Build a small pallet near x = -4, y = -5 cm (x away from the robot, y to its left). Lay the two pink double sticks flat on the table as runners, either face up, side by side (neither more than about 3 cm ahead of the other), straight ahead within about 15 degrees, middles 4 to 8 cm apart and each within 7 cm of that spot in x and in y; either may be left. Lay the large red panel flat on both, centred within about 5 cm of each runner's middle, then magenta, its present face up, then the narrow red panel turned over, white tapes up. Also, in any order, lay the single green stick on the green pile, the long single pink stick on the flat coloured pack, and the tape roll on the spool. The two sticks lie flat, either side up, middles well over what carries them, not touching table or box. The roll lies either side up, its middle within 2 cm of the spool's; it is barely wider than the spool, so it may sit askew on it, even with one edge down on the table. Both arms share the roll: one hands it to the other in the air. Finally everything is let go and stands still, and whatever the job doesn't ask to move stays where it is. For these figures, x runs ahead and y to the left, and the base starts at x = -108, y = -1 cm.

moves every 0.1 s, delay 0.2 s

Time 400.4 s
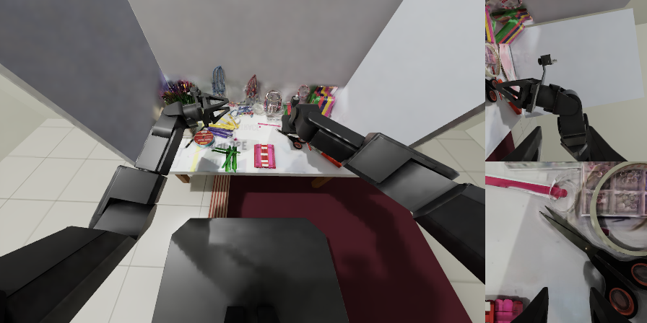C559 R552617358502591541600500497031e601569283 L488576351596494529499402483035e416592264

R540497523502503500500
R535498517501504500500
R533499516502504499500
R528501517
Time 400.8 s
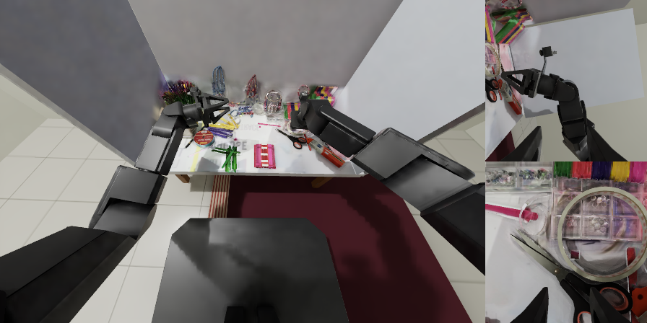C559 R561616364501590543600500497031e604566283 L488576351596494529499402483035e416592264

R533501518501503500500
R535499517502504500500
R524500509501504500500
R515505505
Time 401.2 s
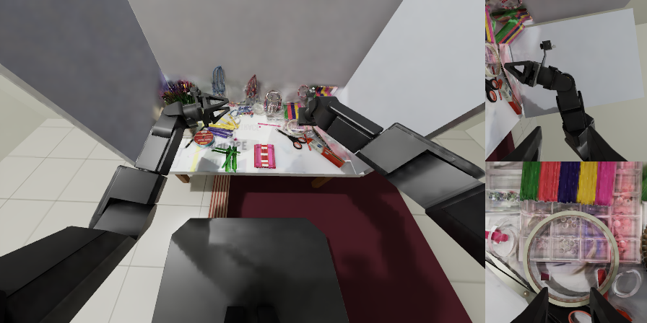C559 R570617370501589545600500498031e606564283 L488576351596494529499402483035e416592264

R510508505
R511509505
R510508504501502501500
R507507504
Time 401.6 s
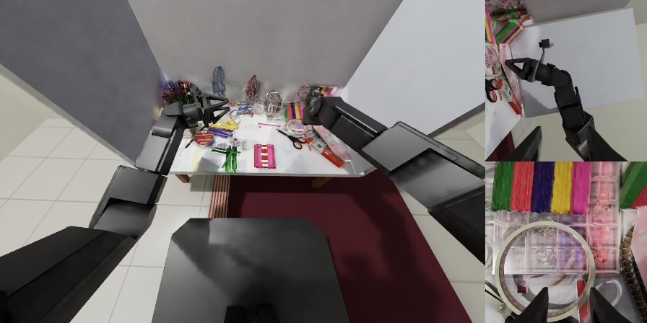C559 R575619372503589546600499496031e607563282 L488576351596494529499402483035e416592264

R505508502
R505509502
R504509502
R503508501
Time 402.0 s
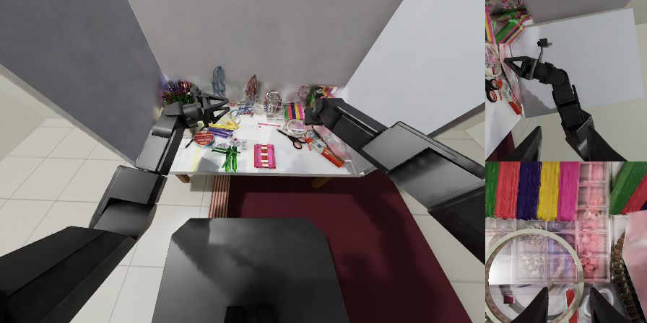C559 R578621374503588547600499495031e607564282 L488576351596494529499402483035e416592264

R502505500
R500503500
R499503500
R499503500
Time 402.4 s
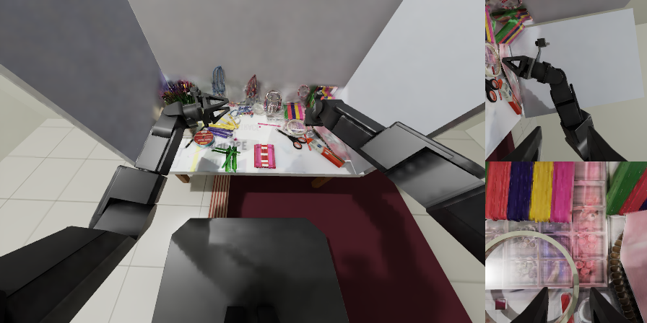C559 R579622374504588547600499495031e607564282 L488576351596494529499402483035e416592264

R500503499
R500503498
R500502498
R500502499
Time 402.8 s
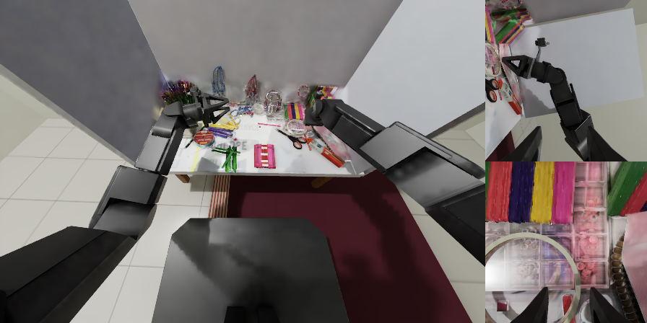C559 R579622375503588547600500494031e606564283 L488576351596494529499402483035e416592264

hold
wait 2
R502505501
R503509502
R505511500
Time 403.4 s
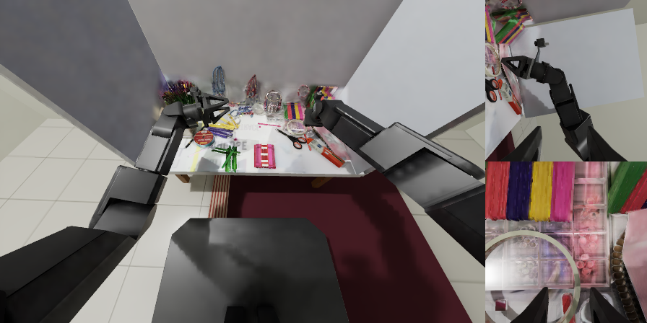C559 R579623375503588547600500495031e606564282 L488576351596494529499402483035e416592264

R505510500
R504508501
R504507501
R503507501
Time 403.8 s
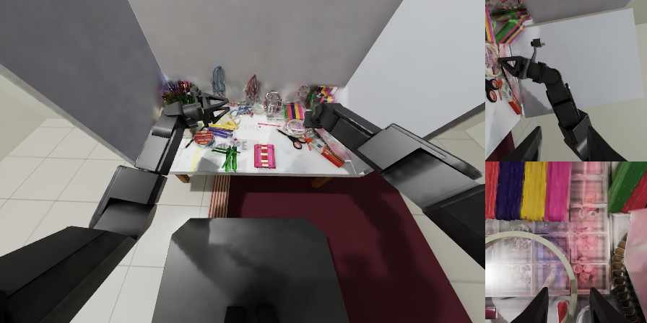C559 R580626375503588547600500495031e606565283 L488576351596494529499402483035e416592264

R503506500
R502504500
hold
R500500500501499499495
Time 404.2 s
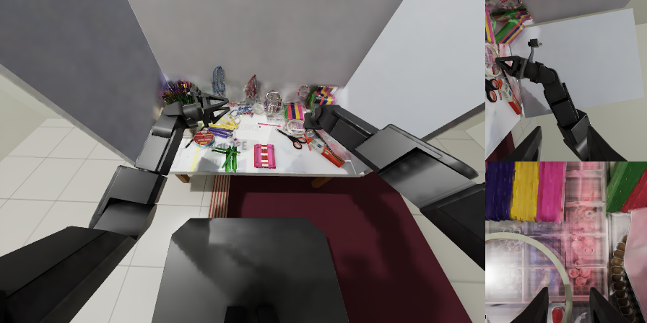C559 R581629375503588547600500494031e605566283 L488576351596494529499402483035e416592264

R500499500501499499495
R500500499500500499492
R501500500500500500492
R500499500500499500492
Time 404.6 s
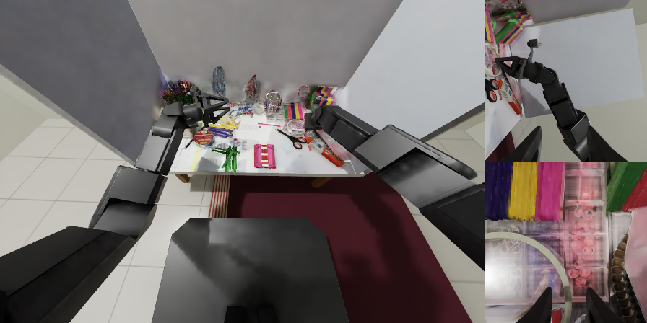C559 R581629375503588547600500494026e605566283 L488576351596494529499402483035e416592264

R500499500500500499492
R501499500500500499493
R501499500500500500495
R501499501500500500495
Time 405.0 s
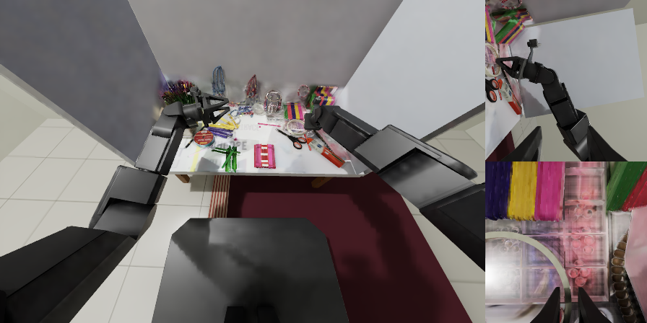C559 R581629375503588547600500494011e605566283 L488576351596494529499402483035e416592264

R500500501500500500495
R500500500500500500495
R500498501
hold
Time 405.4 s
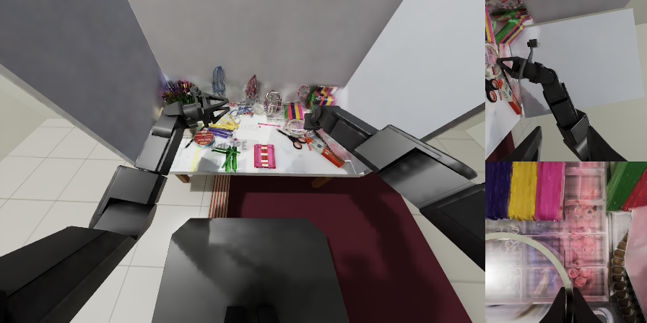C559 R581629375503588547600500494005e605566283 L488576351596494529499402483035e416592264

R500499501500500500506
R500500500
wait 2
R500487500
R500474500
R496462502503499505500
R493454505505498510500
R495467504504499508500
R491472503504499510500
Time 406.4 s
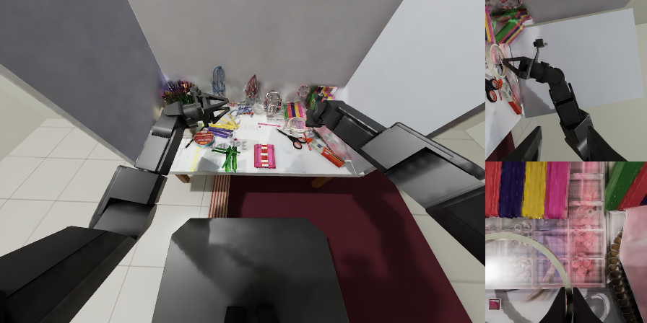C559 R580622374499589546600504495005e607564282 L488576351596494529499402483035e416592264

R482474500503499516500
R476474498504498519500
R475481495504498519500
R472490493503499519500
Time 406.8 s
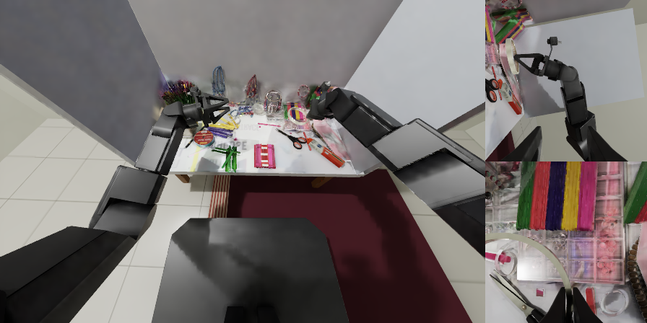C559 R575612375485586549598519496005e610563280 L488576351596494529499402483035e416592264

R470492494503499519500
R467493495503498519500
R462494494503497520500e485525491
R463495494503498520500e483527490
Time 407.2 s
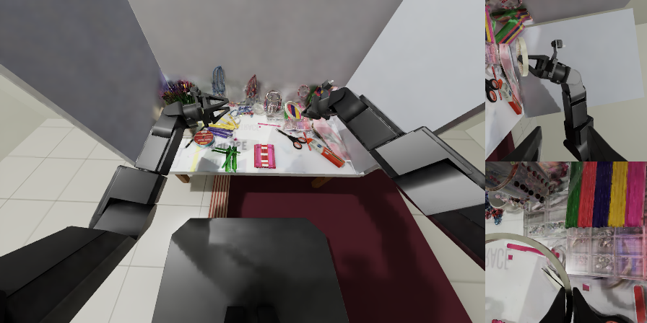C559 R565606373461575552589546500005e610568275 L488576351596494529499402483035e416592264

R464495494502499521500
R466494494502498519500
R468493495503498519500
R467494495503499520500
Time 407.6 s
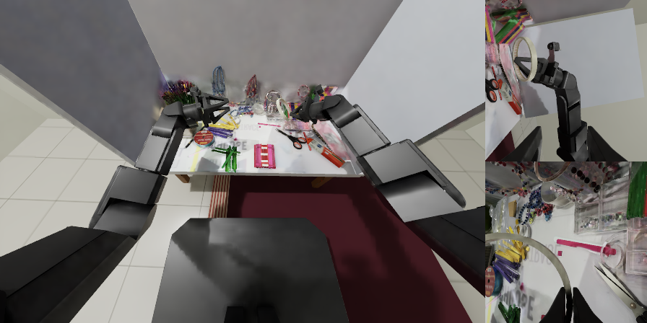C559 R551605371440560553573568505005e605577272 L488576351596494529499402483035e416592264

R468498495501499520500
R469499494501499519500 L513498507
R472500496501500519500 L527496513
R483502497500500512500 L524496510
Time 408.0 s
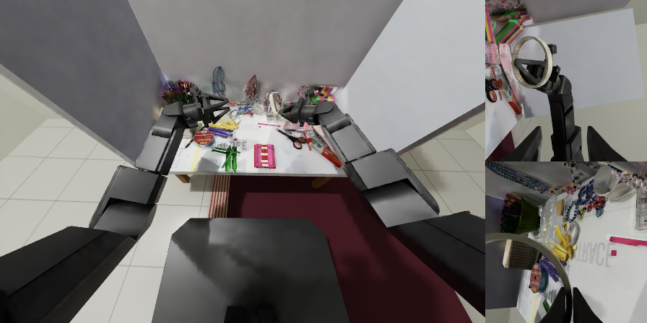C559 R537600369425538553552585512005e599584270 L488576351596494529499402483035e417592265

R483503498499500512500 L525499511e520501514
R481498498500500514500 L525504514e521500514
R484502498499501512500 L522502513
R480504495499500512500e478514495 L520499509
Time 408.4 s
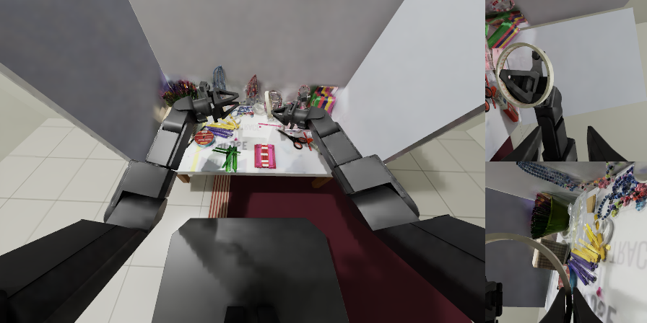C559 R529599368418524552536592515005e593588269 L496574354596493528499402481035e422593269

R484501497500500512500e478513495 L514504508
R483501498500500512500 L512506508
R488503498499500508500 L511503506
R493504499499500507500 L507503503
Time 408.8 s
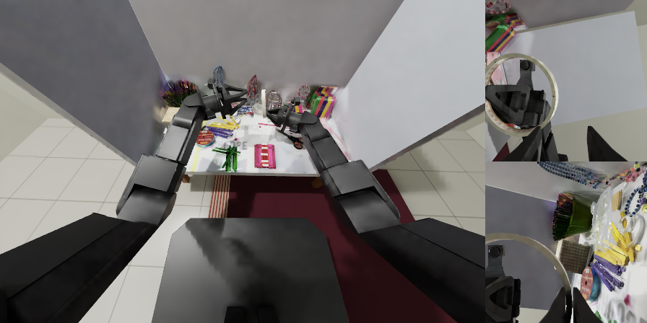C559 R521597367415507552519597518005e585593267 L503573358595493529498402482035e428592273

R495502499499501507500 L502505502
R492504499498501506500 L501506502
R490503498499500506500 L501506502
R493502499499500506500 L501506502
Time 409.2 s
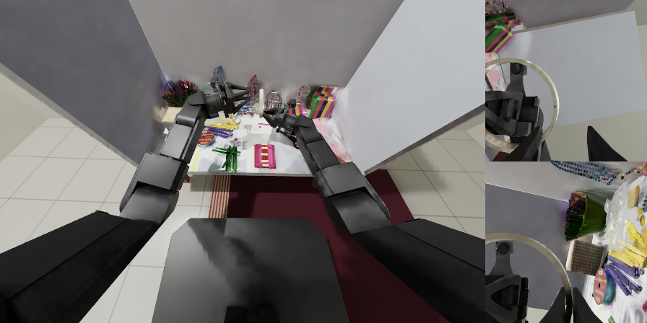C559 R518597367414500551511598518005e581594267 L505572358595492529498402481035e429592274

R494502499499500506500 L501503501
R495502499499500505500
R497504500499501503500
R499504500
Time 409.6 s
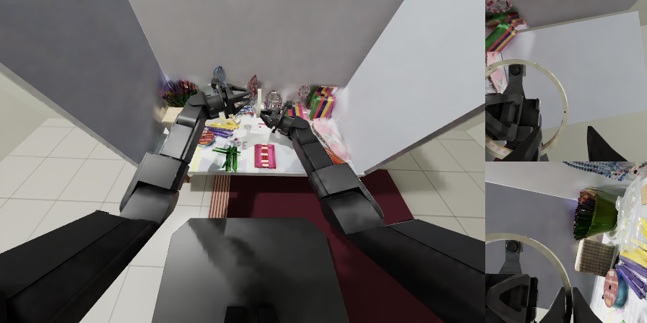C559 R514596366414494550504598519005e578596267 L506573359596493529499402482035e430592274

R501504500
R500504500
R500504500
R500503499
R500502499
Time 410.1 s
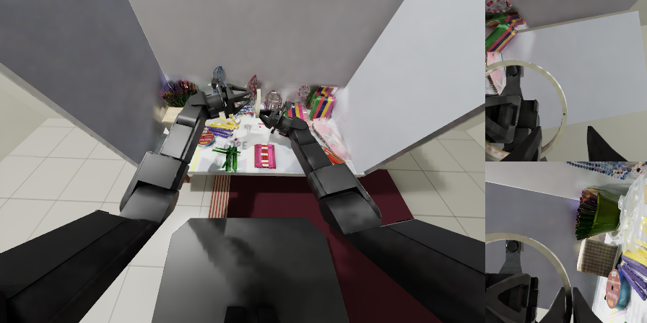C559 R514597366414492550503598519005e577596267 L506573359596494529499402482035e430592274

hold
hold
hold
L506500502
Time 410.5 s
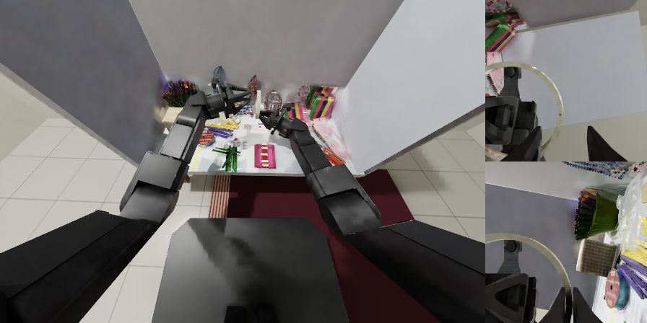C559 R514597366414492551502598519005e577596267 L506573359596494529499402482035e430592275

L512500504
L515498504
L514498502
L510499502
L509500502
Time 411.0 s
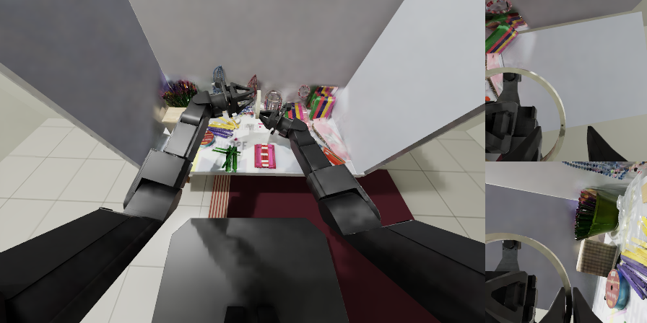C559 R514597366414492551502598519005e577596267 L509573360596494529499402483035e432591276

L509499502
L510498501
L508498501
L506498500500500499495
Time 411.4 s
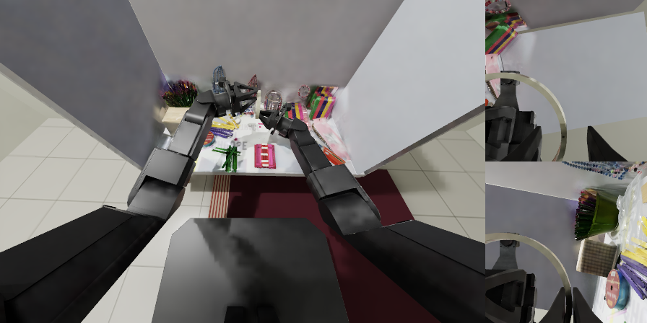C559 R514597366414492551502598519005e577596267 L512574361596494529499401483035e434591277

L503498500500500499495
L502499499500501499492
L502499499500500499492
L502499499500500499492
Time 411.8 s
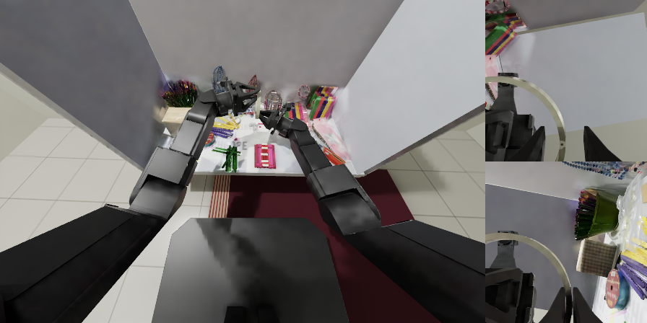C559 R514597366414492551502598519005e577596267 L513573362595494529499401483028e435591278

L502498498500501499492
L501499499500500499492
L500499500500500500493
L500499499500500500495
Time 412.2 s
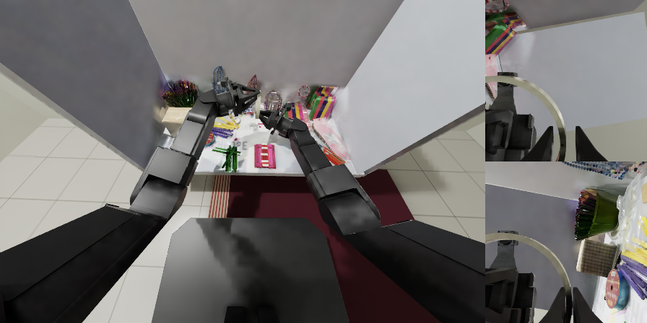C559 R514597366414492551502598519005e577596267 L514573362596494529499401483015e435591278

L500499499500500500495
L500499499500500500495
L500500500500500500495
hold
